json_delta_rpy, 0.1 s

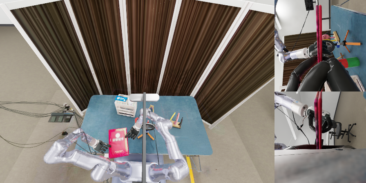R 237 131 254, -50 87 7, 6 11 -99, 6, tips -11 100 105, -30 104 136, -31 74 86, -43 74 67, -58 71 57. L 160 237 259, 18 -98 -10, 8 12 -99, 6, tips 16 99 108, 42 103 136, 34 77 77, 47 83 63, 62 81 51. Camera -63 18 1289, 62 2 -79, 3 -100 0

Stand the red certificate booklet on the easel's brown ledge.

{"right": {"position": {"x": -0.2, "y": 0.8, "z": 0.0}, "rotation": {"roll": 0.2, "pitch": -0.1, "yaw": -0.1}, "grip": 0.00}, "left": {"position": {"x": -0.3, "y": 0.5, "z": -0.3}, "grip": 0.00}}
